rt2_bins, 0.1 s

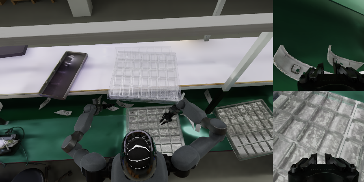R 416 -227 71, -21 53 -82, 91 41 3, 19. L 661 212 49, 50 -57 -65, -22 -81 55, 24. Camera -137 3 1429, 56 -2 -83, -6 -100 -2

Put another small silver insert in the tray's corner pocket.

0 116 109 128 125 128 151 206 128 128 128 128 128 128 196
